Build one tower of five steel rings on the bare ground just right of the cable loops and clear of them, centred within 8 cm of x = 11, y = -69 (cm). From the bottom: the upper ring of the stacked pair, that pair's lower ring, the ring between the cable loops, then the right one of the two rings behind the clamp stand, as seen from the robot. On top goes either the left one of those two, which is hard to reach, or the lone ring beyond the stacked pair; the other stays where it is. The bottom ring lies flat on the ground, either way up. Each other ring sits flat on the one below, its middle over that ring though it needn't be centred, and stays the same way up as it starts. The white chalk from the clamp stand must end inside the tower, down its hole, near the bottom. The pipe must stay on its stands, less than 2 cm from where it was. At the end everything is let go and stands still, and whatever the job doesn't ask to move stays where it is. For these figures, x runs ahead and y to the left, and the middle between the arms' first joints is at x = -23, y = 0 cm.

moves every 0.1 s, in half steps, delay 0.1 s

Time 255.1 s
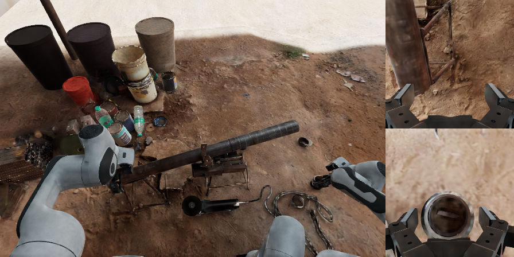C551 R663764375476593529586506551075e636647263 L422698346499600500510500400085e435613228

R500480500
R498458498
R477452478500500500510
R454464459502498500510
R453482461504500501507
R457492461
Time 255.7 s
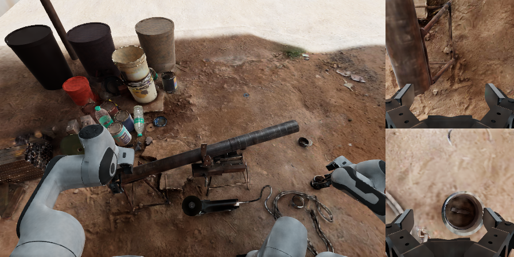C551 R659756372477593529585505552085e632641259 L422698346499600500510500400085e435613228

R457500459
R448504458502500498500
R448504456
R448504454502500498500
R450504456e472490459
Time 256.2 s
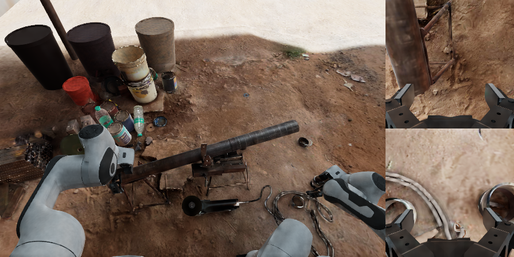C551 R646757360478592531586503551085e624635250 L422698346499600500510500400085e435613228

R456504459503500496500e473492462
R461506464
R466506471
R473504476
R484500485502500498500
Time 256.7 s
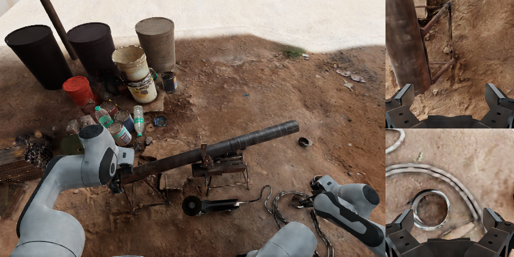C551 R635759350479592532586502552085e618633243 L422698346499600500510500400085e435613228

R486500488
R488502488
R490502488
R491500491
R491500491
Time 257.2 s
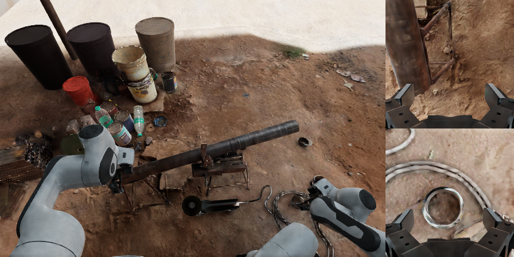C551 R631759347479592533586501551085e615631241 L422698346499600500510500400085e435613228

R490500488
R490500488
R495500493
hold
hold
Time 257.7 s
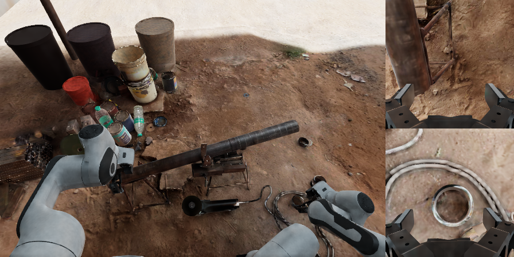C551 R629760345479592533586501551085e614631241 L422698346499600500510500400085e435613228

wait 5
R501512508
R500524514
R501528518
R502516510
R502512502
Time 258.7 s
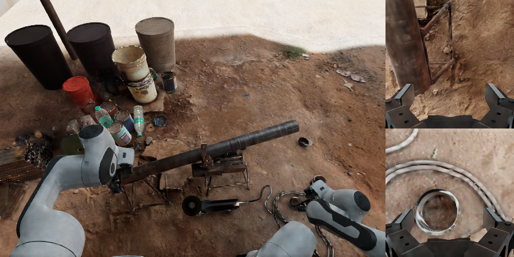C551 R629763348479592533585501552085e618632245 L422698346499600500510500400085e435613228

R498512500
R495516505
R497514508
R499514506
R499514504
